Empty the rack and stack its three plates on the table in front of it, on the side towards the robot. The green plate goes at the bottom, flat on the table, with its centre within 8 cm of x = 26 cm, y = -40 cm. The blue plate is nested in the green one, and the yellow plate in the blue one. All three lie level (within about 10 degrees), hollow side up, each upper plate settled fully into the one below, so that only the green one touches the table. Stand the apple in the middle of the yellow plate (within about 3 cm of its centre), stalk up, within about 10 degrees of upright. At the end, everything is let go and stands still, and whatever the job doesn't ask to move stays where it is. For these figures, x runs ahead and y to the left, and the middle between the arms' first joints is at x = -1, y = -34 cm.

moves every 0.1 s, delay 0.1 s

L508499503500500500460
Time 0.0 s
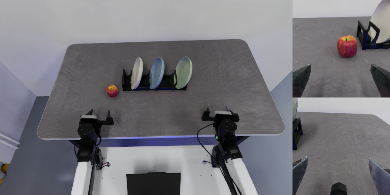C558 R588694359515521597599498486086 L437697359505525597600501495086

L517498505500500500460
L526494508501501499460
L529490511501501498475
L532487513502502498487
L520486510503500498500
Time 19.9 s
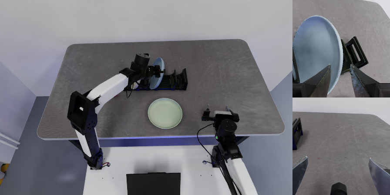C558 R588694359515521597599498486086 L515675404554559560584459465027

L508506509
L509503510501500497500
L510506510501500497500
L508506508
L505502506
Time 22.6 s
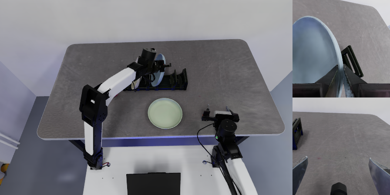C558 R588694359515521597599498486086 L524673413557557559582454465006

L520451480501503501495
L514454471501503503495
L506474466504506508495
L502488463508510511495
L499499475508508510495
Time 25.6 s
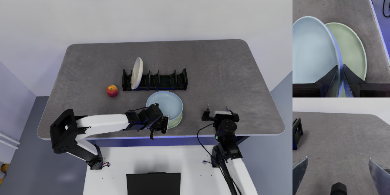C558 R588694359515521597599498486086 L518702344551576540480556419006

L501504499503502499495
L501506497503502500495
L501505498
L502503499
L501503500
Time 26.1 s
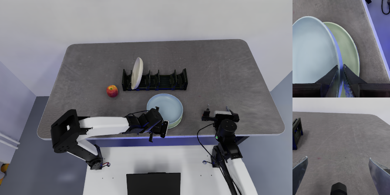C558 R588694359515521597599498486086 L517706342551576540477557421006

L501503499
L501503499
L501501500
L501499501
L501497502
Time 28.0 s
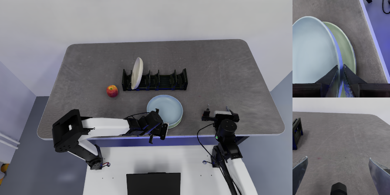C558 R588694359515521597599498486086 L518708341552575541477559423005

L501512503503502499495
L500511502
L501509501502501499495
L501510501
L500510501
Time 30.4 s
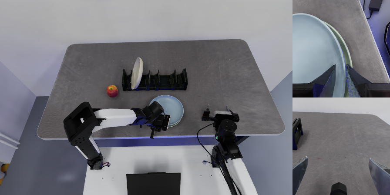C558 R588694359515521597599498486086 L520715345548585519472536411014

L495505491489500504500
L496503491494500502500
L496501492496499502500
L496496493496499501506
L497490494497500501506
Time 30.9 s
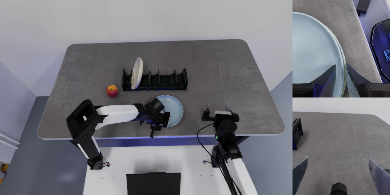C558 R588694359515521597599498486086 L519715343545589510471525408015

L493476499497497499512
L489465502496494497509
L485464506494489493505
L483469509493486490500
L481475511492484489500
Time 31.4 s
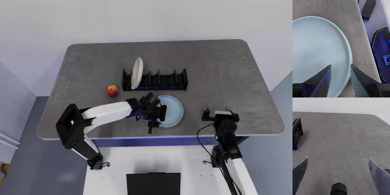C558 R588694359515521597599498486086 L515702345551585513482525405027

L481477512492484488500
L482479514492484488500
L482479516493484487500
L482480518493484487500
L482481518493484487500
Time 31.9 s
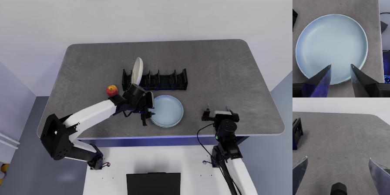C558 R588694359515521597599498486086 L506691353562575521512518402027

L482482519493484487500
L481483519493485487500
L481484521493485486500
L481485521493485486500
L482486522494484486500
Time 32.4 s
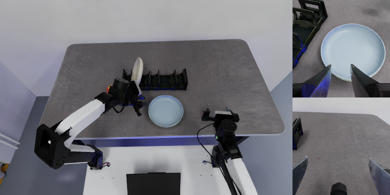C558 R588694359515521597599498486086 L497683364569564533539506408027

L482487523494484487500
L482488524494484487500
L482489525494484486500
L483491526494484486500
L484491527494485486500
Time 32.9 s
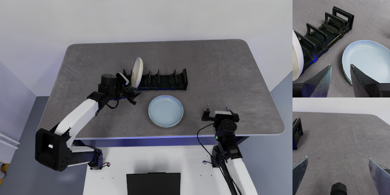C558 R588694359515521597599498486086 L487678376570553548561490422027

L486495529494487488500
L488498527495489490500
L490498524497492492500
L493496519498494494500
L498499515499497496500
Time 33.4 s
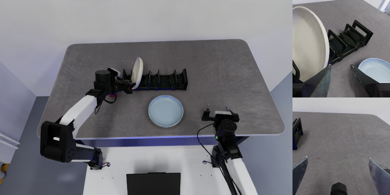C558 R588694359515521597599498486086 L481677388567546558572475436027

L501502512
L502504510
L502502508
L502501507
L501501507
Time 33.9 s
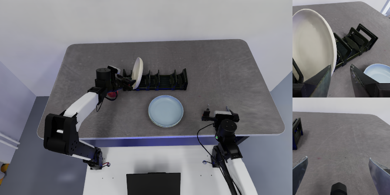C558 R588694359515521597599498486086 L481679393567545559573473437027

L501502507
L501502506
L501501504
hold
hold
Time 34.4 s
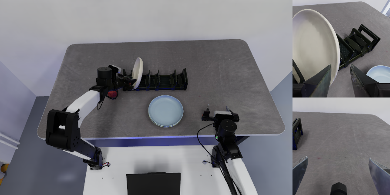C558 R588694359515521597599498486086 L482680395567545559573473437027

hold
hold
hold
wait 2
L505505506499499499500
L510509512
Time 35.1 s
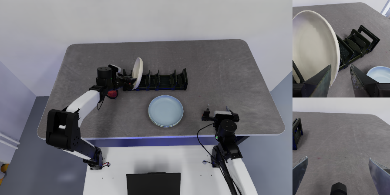C558 R588694359515521597599498486086 L482680396568544559573473437027

L508507510
L507504510
L508503511502499499500
L509505511
L507504509
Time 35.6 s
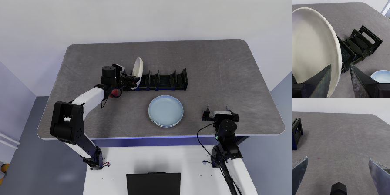C558 R588694359515521597599498486086 L486684400568544558572471437027

L505501506
L504501505
L505502506
L505503506
L505503506
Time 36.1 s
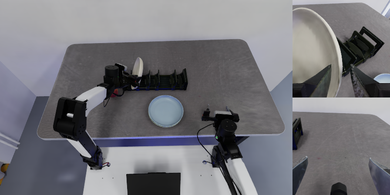C558 R588694359515521597599498486086 L489685403569543559572471437027

L504502505
L502501504500499500473
L501500502500499500473
L500500502501499500486
hold
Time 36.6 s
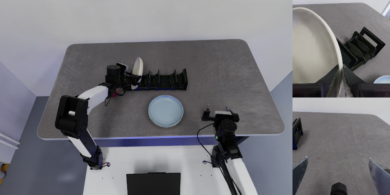C558 R588694359515521597599498486086 L490686404569543559572470438005

hold
hold
hold
hold
hold
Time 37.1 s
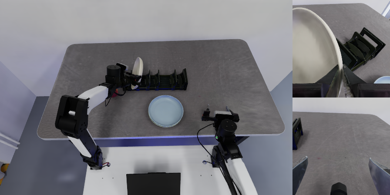C558 R588694359515521597599498486086 L490686404569543559572470438005

hold
L500494500
L500487500500499501496
L505476500
L509464501
L515451499
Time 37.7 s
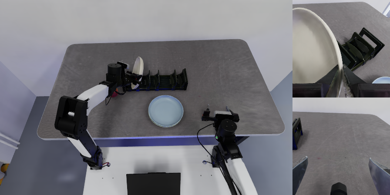C558 R588694359515521597599498486086 L491682404567544559573471438005

L519450494
L521450481500502503496
L519452473502504506496
L516469466504508511496
L515486465506511515496
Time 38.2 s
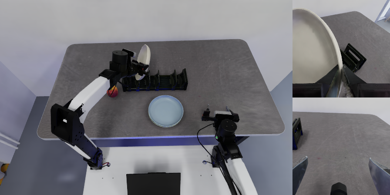C558 R588694359515521597599498486086 L501659399567544559572477435005

L513503464507512518496
L513507465508513518496
L511509466510513517496
L511513466509513517496
L509517467509513517496
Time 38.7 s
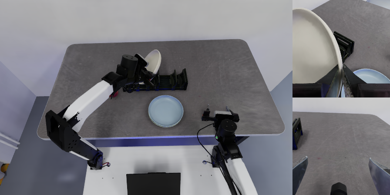C558 R588694359515521597599498486086 L509660383565555552561503421005

L508519468509513517496
L507521470510513517496
L506521471510513517496
L505522473509513517496
L504522473509513517496
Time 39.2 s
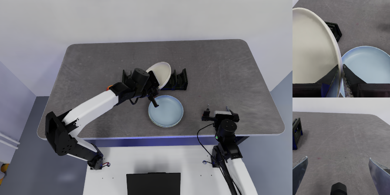C558 R588694359515521597599498486086 L514670368559566547539528412005

L503524475509513517496
L503524476509513517496
L502524478509512516496
L501526478509512516496
L500527480509512517496
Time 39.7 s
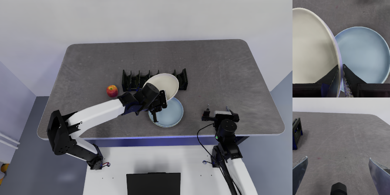C558 R588694359515521597599498486086 L516682356550574545510546412005

L501526482509513516496
L501527484509512515496
L502525485507510512496
L502521488506507510496
L501512493504504506496
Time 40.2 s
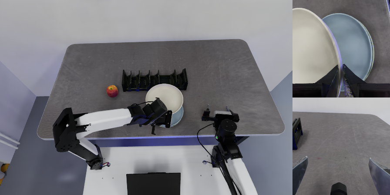C558 R588694359515521597599498486086 L517696347540580546482556419005

L501510496502502503496
L502509497
L503510495
L502508496
L502506497
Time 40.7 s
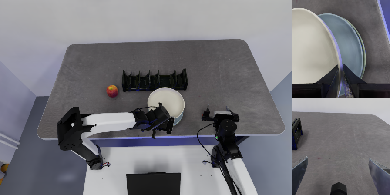C558 R588694359515521597599498486086 L518701345538580547476557421005

L501506498
L501506497500500500496
L501506497
L501504498
hold
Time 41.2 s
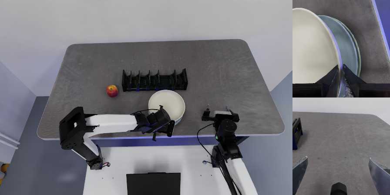C558 R588694359515521597599498486086 L519704344538580547475557422005

hold
hold
hold
L499506500
L499511501
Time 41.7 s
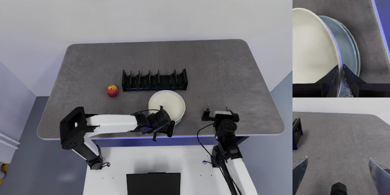C558 R588694359515521597599498486086 L519705343538580547476557422005

L500511501499500500496
L500508501
L501507500
L501509500498501499496
L501509500
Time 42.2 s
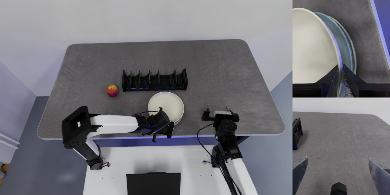C558 R588694359515521597599498486086 L518709344537580547476557421005

L501507500
L501506499
L501504499
L501502499
hold
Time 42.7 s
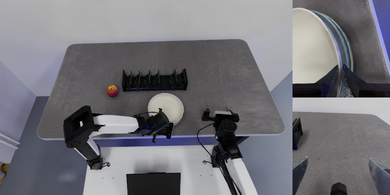C558 R588694359515521597599498486086 L518712344538581546476556421005

hold
L502500502492501502514
L502499504485501504509
L501501502481501505507
L497504497480501507500
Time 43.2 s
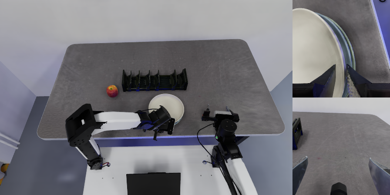C558 R588694359515521597599498486086 L520711346536585537476547415014

L496506494480502507500
L496505493480501506500
L496505491485501505500
L496505491490501503500
L496502491495501502500
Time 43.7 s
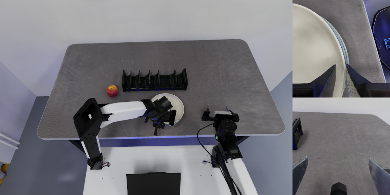C558 R588694359515521597599498486086 L519713345530594515473523406014

L497500492497501501500
L497494493498501501506
L498488494498501501506
L486479499498497500512
L474473504498493499509
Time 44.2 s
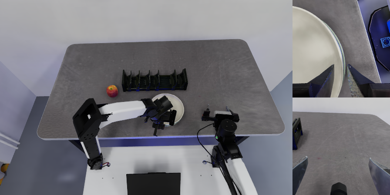C558 R588694359515521597599498486086 L518710343530595513473522406020

L466476508498486497540
L465484509497482496540
L467490510497480496540
L470491512498479495526
L471492512498479495514
